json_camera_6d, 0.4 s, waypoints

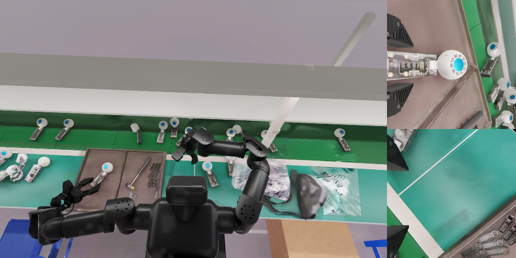R -36 179 1314, -5 56 83, -76 -56 34, 82. L -607 331 1336, 42 -28 87, 86 44 -27, 57. Camera 1342, 2 -55 -83
{"right": {"position": [-0.036, 0.179, 1.314], "rotation": [-0.654, 0.609, -0.449, -0.755, -0.561, 0.338], "gripper": 0.082}, "left": {"position": [-0.607, 0.331, 1.336], "rotation": [0.308, -0.854, -0.420, 0.856, 0.441, -0.270], "gripper": 0.057}}

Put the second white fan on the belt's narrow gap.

{"right": {"position": [0.025, 0.219, 1.318], "rotation": [-0.310, 0.856, -0.414, -0.950, -0.297, 0.097], "gripper": 0.074}, "left": {"position": [-0.613, 0.327, 1.311], "rotation": [0.308, -0.854, -0.420, 0.856, 0.441, -0.270], "gripper": 0.064}}
